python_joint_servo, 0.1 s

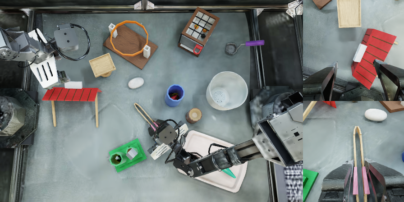R joints 28 32 27 -86 60 146, -22 -23 16, 67 59 -45, 66 -75 0, 15. L joints 26 -27 37 0 65 3, 119 238 181, 10 -24 -97, -92 -38 0, 65. Camera -122 -7 845, 21 -2 -98, -1 -100 2
right.servo_j([0.496, 0.559, 0.472, -1.507, 1.053, 2.550])
right.gripper.move(0.015)
left.servo_j([0.462, -0.479, 0.648, -0.008, 1.131, 0.049])
left.gripper.move(0.065)

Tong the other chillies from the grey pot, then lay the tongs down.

right.servo_j([0.501, 0.554, 0.476, -1.511, 1.054, 2.555])
right.gripper.move(0.000)
